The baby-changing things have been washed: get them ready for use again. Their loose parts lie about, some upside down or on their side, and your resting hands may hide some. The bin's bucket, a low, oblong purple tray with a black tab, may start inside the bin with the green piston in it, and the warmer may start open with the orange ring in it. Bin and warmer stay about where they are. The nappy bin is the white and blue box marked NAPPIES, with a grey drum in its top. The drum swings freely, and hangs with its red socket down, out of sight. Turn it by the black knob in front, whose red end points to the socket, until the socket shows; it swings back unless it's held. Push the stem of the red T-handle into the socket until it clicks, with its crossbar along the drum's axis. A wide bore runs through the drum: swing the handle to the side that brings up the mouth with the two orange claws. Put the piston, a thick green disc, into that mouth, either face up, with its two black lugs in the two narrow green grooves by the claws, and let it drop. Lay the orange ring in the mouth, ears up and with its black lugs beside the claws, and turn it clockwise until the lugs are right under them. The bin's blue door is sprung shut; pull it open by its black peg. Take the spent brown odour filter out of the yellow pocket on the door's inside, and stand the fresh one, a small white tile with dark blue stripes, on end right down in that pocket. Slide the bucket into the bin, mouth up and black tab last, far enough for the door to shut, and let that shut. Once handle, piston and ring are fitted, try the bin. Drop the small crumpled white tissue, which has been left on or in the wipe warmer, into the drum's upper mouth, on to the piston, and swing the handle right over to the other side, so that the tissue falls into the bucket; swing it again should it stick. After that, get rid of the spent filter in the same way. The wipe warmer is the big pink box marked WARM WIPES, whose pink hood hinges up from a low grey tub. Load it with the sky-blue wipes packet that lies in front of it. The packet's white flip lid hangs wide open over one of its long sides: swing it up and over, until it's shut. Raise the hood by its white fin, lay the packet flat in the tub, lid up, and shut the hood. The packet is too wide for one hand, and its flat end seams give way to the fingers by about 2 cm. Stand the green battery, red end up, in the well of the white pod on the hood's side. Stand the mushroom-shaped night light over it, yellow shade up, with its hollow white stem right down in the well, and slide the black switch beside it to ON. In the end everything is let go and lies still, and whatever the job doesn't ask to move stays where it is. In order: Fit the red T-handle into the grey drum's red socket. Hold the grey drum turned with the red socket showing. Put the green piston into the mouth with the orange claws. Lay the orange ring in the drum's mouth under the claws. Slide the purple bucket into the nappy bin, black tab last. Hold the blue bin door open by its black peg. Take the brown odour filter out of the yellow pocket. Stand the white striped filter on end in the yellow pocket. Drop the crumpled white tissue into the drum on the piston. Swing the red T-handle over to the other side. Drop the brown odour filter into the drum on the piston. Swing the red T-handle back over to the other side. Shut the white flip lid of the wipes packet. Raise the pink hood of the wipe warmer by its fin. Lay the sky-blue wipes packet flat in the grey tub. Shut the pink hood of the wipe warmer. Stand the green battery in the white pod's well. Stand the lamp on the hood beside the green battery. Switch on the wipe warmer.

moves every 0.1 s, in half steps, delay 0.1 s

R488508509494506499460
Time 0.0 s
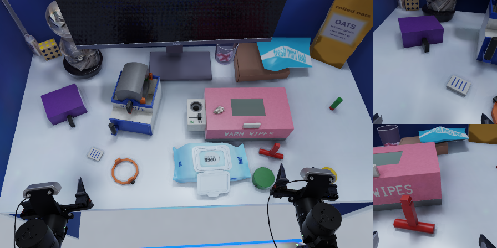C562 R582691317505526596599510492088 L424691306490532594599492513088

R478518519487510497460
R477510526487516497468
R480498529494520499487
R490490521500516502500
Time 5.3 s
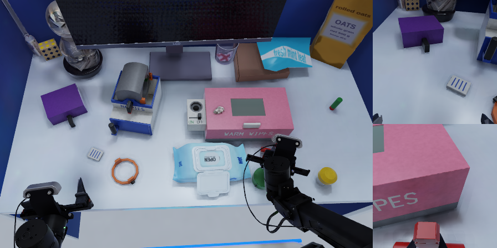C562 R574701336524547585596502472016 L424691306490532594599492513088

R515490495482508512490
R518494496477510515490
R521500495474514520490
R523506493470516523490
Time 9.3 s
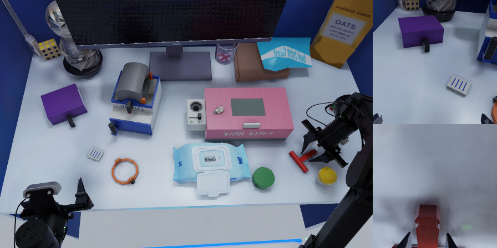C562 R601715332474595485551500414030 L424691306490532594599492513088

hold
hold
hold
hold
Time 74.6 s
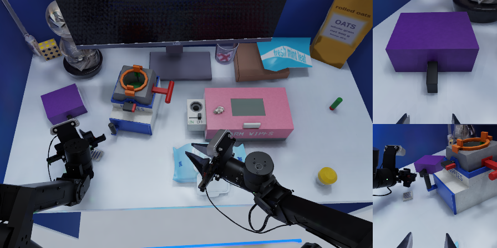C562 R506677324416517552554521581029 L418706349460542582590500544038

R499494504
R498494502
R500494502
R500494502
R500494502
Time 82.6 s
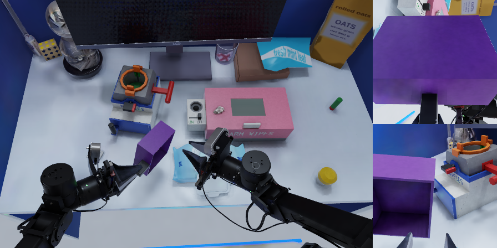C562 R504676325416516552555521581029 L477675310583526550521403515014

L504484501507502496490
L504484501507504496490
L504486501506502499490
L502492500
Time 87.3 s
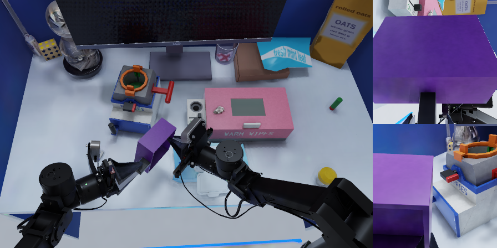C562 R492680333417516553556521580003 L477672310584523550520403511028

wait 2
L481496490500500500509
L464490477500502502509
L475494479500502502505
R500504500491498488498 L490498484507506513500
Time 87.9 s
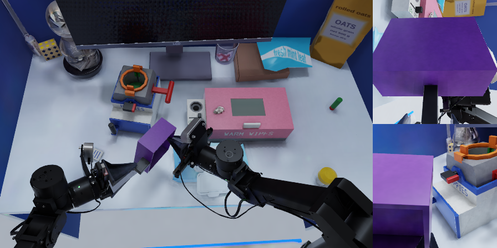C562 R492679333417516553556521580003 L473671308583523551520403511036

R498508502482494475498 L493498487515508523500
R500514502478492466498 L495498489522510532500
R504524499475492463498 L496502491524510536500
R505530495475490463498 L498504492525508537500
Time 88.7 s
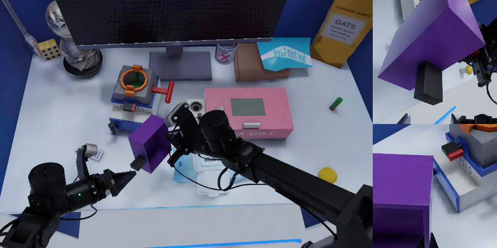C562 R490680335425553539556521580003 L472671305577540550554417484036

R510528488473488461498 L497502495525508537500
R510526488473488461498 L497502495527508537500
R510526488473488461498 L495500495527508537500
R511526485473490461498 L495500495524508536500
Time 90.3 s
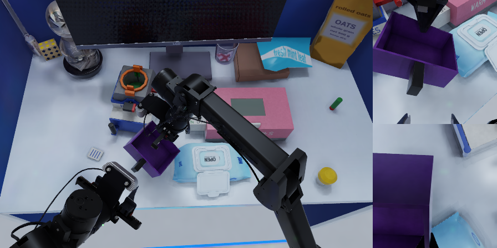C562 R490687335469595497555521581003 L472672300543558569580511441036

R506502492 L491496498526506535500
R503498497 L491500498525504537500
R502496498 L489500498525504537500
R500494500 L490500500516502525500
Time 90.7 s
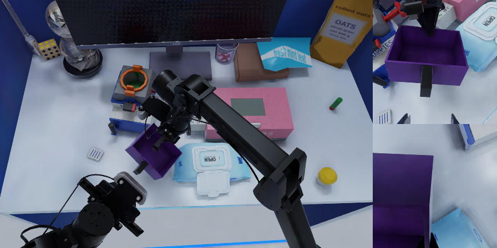C562 R491688333471595495555521581003 L472672298535555576572536441036

R500496500 L491500504507498513500
L495500503503498505500
L494498501
L494498501
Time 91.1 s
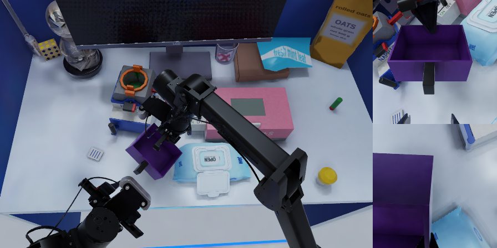C562 R491687333470595495555521581003 L472672299532554578568545442036

L495500503
L496500501
hold
hold
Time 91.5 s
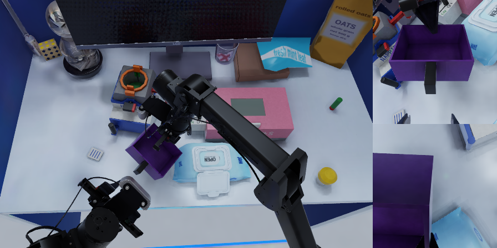C562 R491687333470595495555522581003 L471672299531554579568546442036

hold
hold
L504512520
L509522533
L515520531500500500500
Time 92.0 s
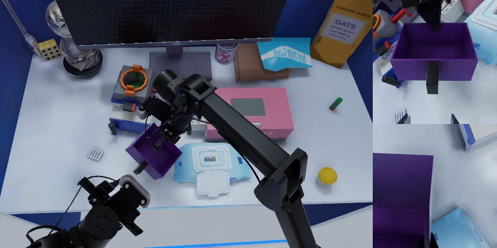C562 R491687333470595495555522581003 L471673301529554579568546443036

L518512527
L514510524
L513510520
L512506516
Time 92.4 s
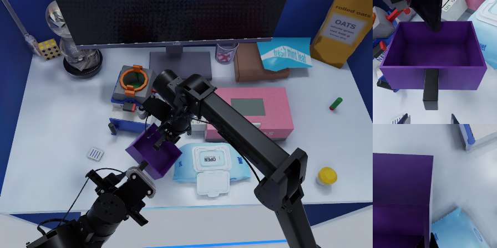C562 R491687333470595495555522581003 L473677306528555579568547444036

L511504514
L511504512
L511506512
L509506514
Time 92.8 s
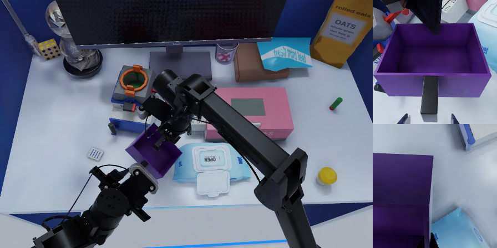C562 R491687333470595495555522581003 L474679308528555579568547443036

L508504510
L507500505
L504498501
L504498501
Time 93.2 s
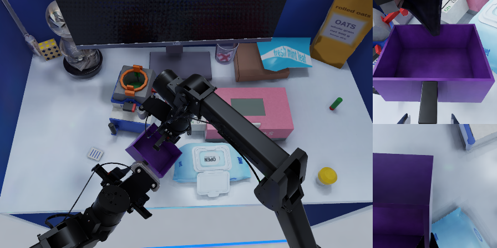C562 R491687333470595495555522581003 L474680310528555579568547443036

L504498501
L504498501500502498464
L502498500500502498464
L500500500500500500477
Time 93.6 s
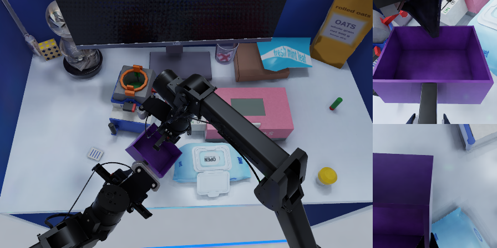C562 R491687333470595495555521581003 L475680310529554579568546443018

L500500500500500500487
L500500500500500500487
L500500500500500500487
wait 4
R500500500500500500516
R498500500500500500516
R500500500502500500512
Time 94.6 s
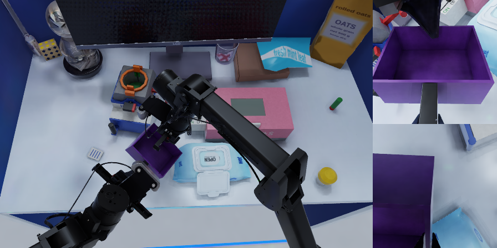C562 R491687333469595495555522581011 L475680310529555578568546443014

hold
hold
hold
hold
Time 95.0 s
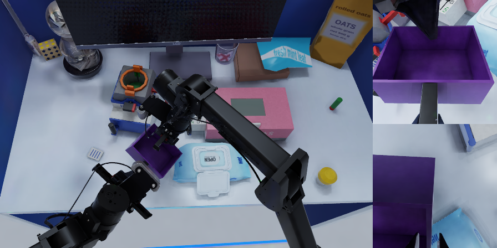C562 R491687333469595495555522581018 L475680310530555578568546442014

hold
hold
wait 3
R500496502 L492514502
R503494503 L482528504
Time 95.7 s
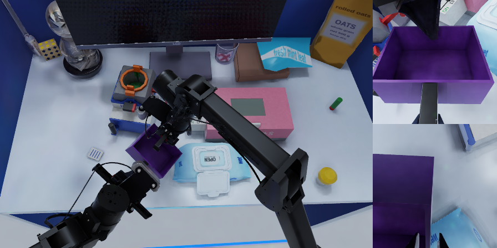C562 R491687333470595496555521581018 L475680310529555579568546443014

R504492501 L468532503501494496490
R506494501 L463526500500490492490
R504494499 L450512497500480484490
R502494500 L439506493500472480490
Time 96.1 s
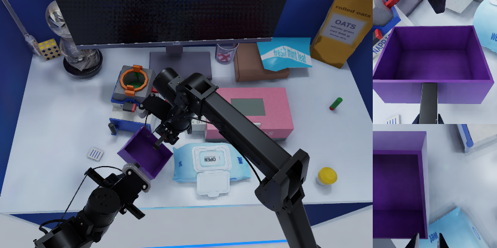C562 R491685334469595497555521581018 L468686310526553580572545447014

R477502507507504505522 L430504489499468478490
R452508513517510511522 L426510488495466479490
R430510518526512517513 L426512488495464479490
R419500524533514521500 L428512488495464479490
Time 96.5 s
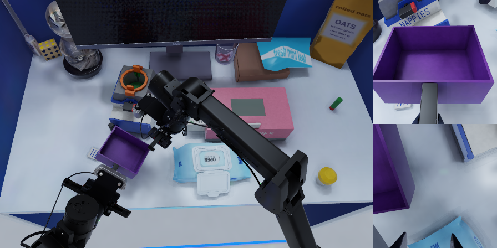C562 R486686334466594503556517581039 L454685309516550585587534464014

R446496524524512515500 L455510492495478487490
R446496524522512516500 L455510492495480487490
R440500526526514517500 L446510488496476482490
R451500519522510514500 L459508491497480486490
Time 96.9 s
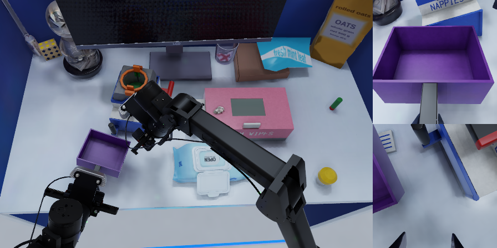C562 R475687338459589520561510579040 L444686307506549587595524480014

R445496519522510516500 L459510491497480486490
R438496526527514519500 L448510489496476482490
R452496523522512516500 L459508491497480486490
R451502517520510514500 L467510491497484486490
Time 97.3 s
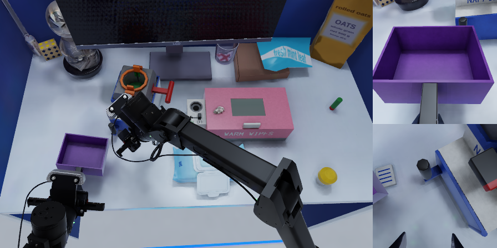C562 R465687340452581535564505576040 L433686306495549587599516496014

R456506522519512512500 L467508491496484484490
R451508521519512512500 L461508492497482486490
R466506512514508509500 L480506494498492490490
R484502512507504505500 L485502495500494490490
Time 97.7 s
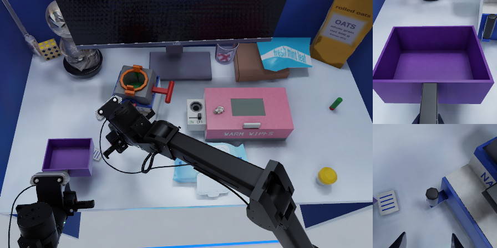C562 R457688342449573546568501573040 L426687305488551585599509508014

R496500511 L485504495498492490490
R498502509 L483504498498492492490
R498502509 L487502499498494492490
R500502508 L489500498500496492490
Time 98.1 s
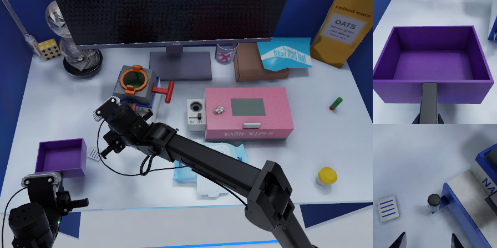C562 R456688343449571548569501573040 L422688304485552584599505515014

R499502506 L491500498501496494490
R499500504 L491498498501496494490
L491500498501496494490
hold
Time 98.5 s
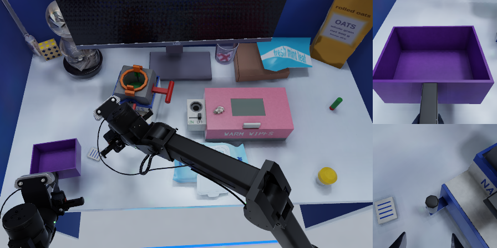C562 R456688343449571548569501572040 L419688303482552583598502519014

L504498501
L507500503
L504500501
L504498501
L506498501
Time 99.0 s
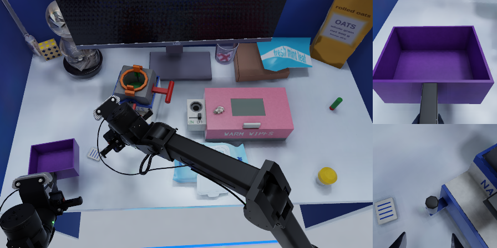C562 R456688343449571548569501572040 L418688303482552583598501520014

L504498501
hold
hold
hold
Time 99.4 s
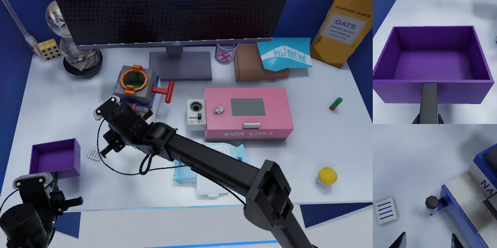C562 R456688343449571548569501572040 L419688303483552584598500520014

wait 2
R489516513500500500493
R479530523500500500493
R484532522
R487526517
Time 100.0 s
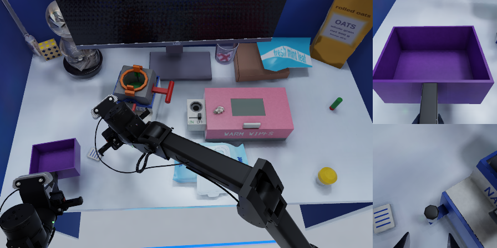C562 R453692346449571549570501572034 L419688303483552584598500520014

R485516516
R485516514
R488518511
R492514508
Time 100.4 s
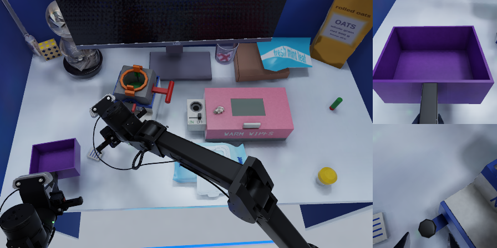C562 R450695349449571549570501572033 L419688303483552584598500520014

R493512506
R495514505
R495514505
R495514505
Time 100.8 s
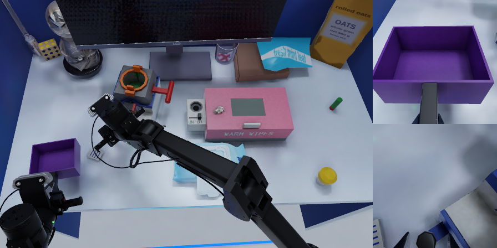C562 R448697351449570549570501572033 L419688303483552584598500520014

R498510500
R502506498
R502502498
R502502498
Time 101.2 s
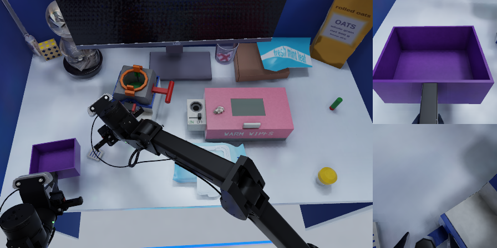C562 R448698352449570549570501572033 L419688303483552584598500520014

R502504498
R502504498500500498473
R502504500500500500473
R502502500500500500486
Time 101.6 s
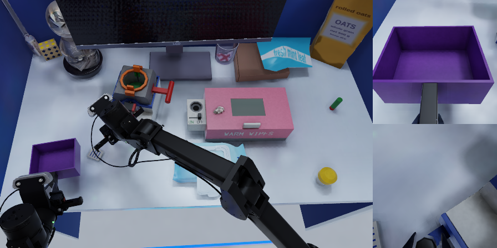C562 R448698351449571549569501572019 L419688303483552584598500520014

R502502502500502498490
R502502502500502498490
R504502501500502500490
R504502501
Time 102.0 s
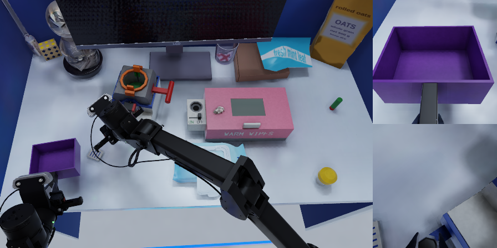C562 R447698351448571548569501572017 L419688303483552584598500520014

hold
hold
hold
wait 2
R508502472500498498490
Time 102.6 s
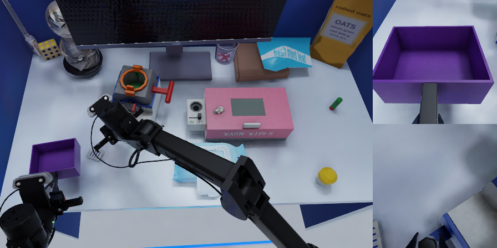C562 R447698351448570549569501572017 L419688303483552584598500520014

R514502442500494498490
R512502452
R520502454500494498490
R526502443500492500490
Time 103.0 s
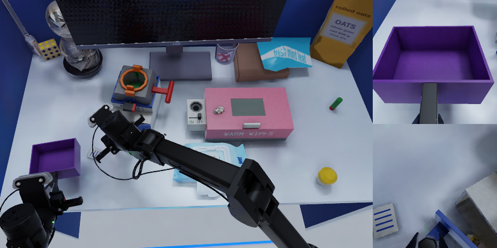C562 R449698343447570547567500574017 L419688303483552584598500520014

R543504437500492498490
R548504442500492500490
R556504450500490500490
R562502457500490500490
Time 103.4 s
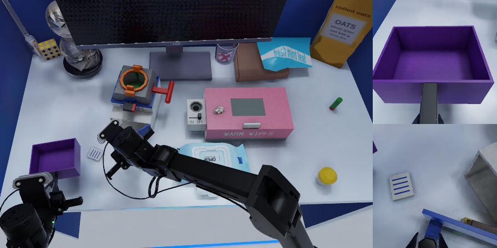C562 R458698331445570545564500577017 L419688303483552584598500520014

R567504469500490498490
R570504476500490498490
R573504486500490500490
R574504494500490500490
